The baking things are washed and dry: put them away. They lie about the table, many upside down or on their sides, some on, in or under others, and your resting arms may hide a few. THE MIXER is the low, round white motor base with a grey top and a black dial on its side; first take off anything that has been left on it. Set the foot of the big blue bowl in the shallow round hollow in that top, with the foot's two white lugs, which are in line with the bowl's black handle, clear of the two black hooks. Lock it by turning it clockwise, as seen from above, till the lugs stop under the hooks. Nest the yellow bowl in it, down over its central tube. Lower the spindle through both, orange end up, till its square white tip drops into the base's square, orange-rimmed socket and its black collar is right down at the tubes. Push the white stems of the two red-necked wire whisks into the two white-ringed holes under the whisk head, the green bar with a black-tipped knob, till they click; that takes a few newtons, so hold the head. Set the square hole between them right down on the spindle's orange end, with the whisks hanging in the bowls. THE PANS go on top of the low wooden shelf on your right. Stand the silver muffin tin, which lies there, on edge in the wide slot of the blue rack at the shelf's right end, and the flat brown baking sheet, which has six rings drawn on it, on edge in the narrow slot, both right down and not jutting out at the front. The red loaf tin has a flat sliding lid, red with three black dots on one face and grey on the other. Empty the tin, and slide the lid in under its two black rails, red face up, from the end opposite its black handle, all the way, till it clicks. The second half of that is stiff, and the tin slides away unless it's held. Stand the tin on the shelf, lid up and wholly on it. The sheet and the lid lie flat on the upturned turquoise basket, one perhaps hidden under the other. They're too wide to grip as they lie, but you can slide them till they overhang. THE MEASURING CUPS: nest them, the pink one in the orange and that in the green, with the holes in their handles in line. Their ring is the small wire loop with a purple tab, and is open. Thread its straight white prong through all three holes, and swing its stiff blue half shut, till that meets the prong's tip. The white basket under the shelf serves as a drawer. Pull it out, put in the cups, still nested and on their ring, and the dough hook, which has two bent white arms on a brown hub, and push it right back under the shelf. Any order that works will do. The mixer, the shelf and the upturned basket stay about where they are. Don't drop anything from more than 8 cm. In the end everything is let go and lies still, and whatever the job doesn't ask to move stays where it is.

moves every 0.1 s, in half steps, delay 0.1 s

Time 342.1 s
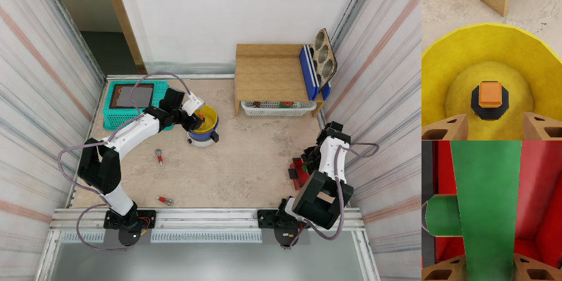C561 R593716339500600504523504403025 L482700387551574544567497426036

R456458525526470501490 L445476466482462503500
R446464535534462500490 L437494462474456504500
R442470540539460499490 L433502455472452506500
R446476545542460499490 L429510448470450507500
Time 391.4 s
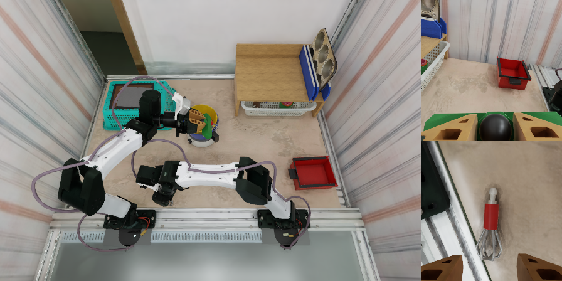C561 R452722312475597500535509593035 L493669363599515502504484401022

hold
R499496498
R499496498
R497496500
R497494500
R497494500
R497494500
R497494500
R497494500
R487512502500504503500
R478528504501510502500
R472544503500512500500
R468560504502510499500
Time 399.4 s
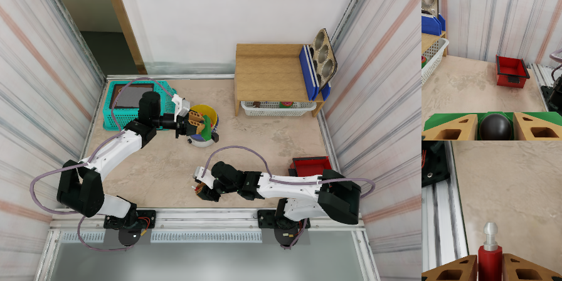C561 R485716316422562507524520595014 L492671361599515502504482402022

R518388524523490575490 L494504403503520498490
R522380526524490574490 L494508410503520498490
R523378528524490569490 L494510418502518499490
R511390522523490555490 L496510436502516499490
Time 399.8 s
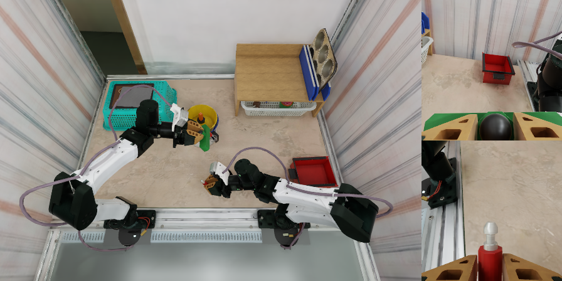C561 R493708321407536509518523596014 L491671349599515496499482402022

R503394520519490543490 L495508446502514499490
R500404520516490533490 L494508455502512499490
R501410524514494527490 L495510456502512499490
R495418521515496524490 L496506458502512499490
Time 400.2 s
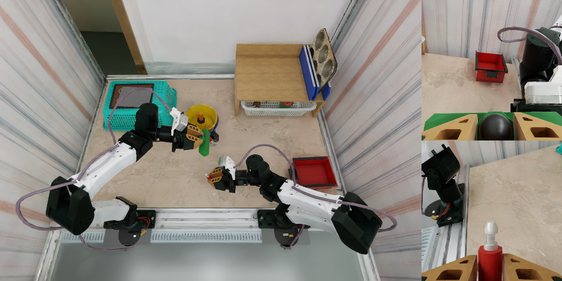C561 R495702323404525507513522597014 L491671347599515494497482402022

R491416519515496521490 L497506462503512498490
R491418521516498518490 L497506465503512498490
R492418526515500517490 L495504466503510498490
R494424526513500515490 L496504468502510499490
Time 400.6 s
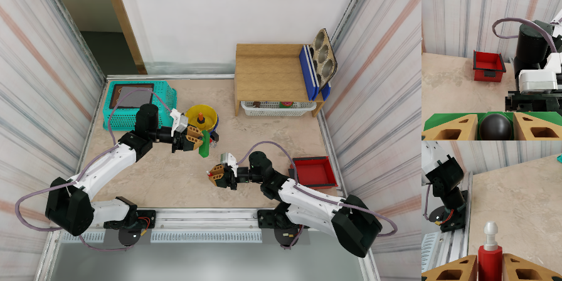C561 R496697325402521506510522597014 L491671346599515493496482402022

R495436524511500512490 L496506468502510499490
R495440524513500511490 L497504472502508499490
R494440522513500511490 L499502481502506499490
R494442522513502511490 L499502491
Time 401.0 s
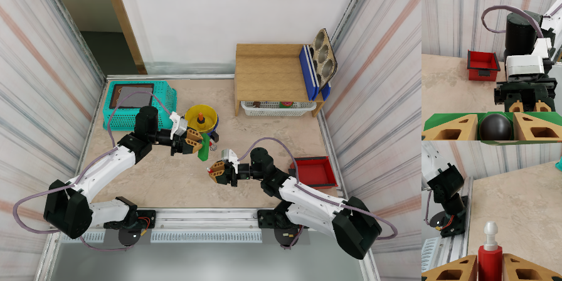C561 R496694326402520505510522597014 L490672342598515490492483402022

R494446519511502509490
R493452518511502509490
R492452516511502509490
R492450516513502511490
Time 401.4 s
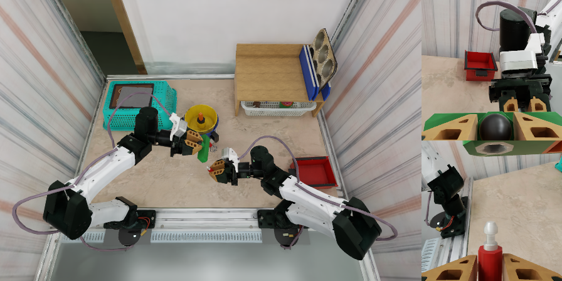C561 R496694326402520505510522597014 L490672342598515489491484402022

R493450518513502511490
R493456515513502511490
R497472510508502507490
R498484504506500505490
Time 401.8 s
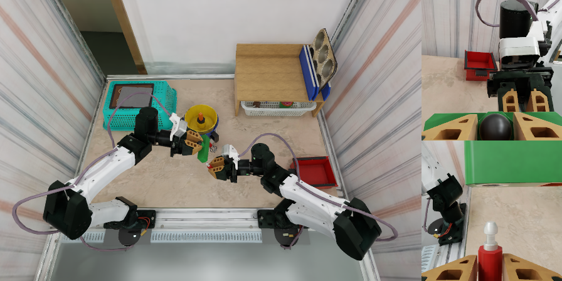C561 R496689328402518506510519598014 L490672342598515489491484402022

R498488504505500504490
R498490504
R498492501
hold
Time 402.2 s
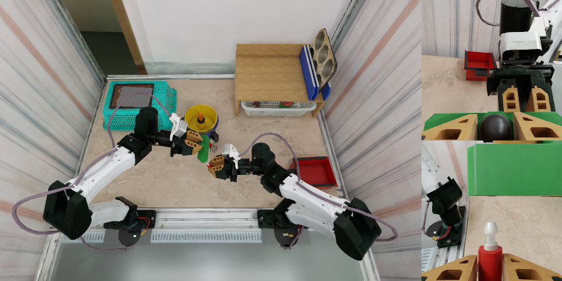C561 R495688328402516507510517598014 L490672342598515489491484402022

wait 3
R498496501498502501490
R498490504
R495486504
R494484505
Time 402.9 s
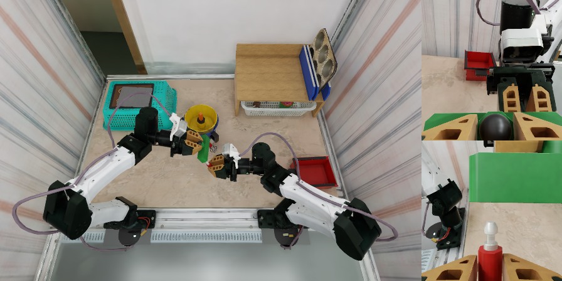C561 R495686329401515507509516598014 L490672342598515489491484402022

R495494504
R498504504495504496490
R498508504493504498490
R498508504493504498490
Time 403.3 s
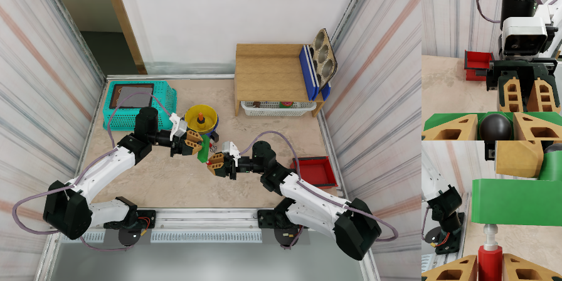C561 R495684329401513507509515598014 L490672342598515489491484402022

R498508504493504498490
R498508504493504498490
R500508503495504496490
R498508501495504496490
R498508501
R500508500
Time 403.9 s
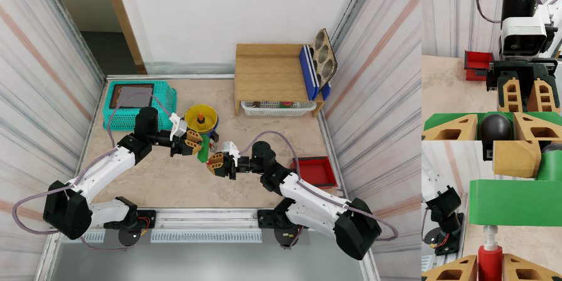C561 R494684329401514508510516598014 L490672342598515489491484402022

R502508499
R502506499
R502504499
hold
